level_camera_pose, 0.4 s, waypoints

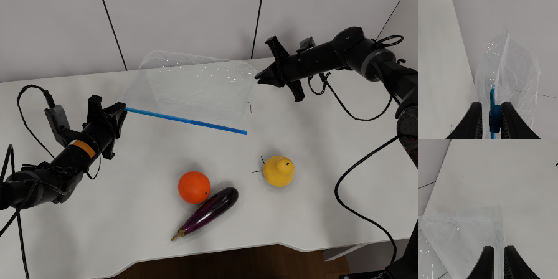R 131 598 516, -67 69 28, 52 70 -49, 7. L -204 582 406, 32 29 90, 5 -96 29, 12. Camera 751, 0 87 49, 100 0 0
R533649379433569528552570451007 L449646351532529590505404529012

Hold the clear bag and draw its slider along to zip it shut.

R533649379434569529551570451000 L448646352531528591505404528009
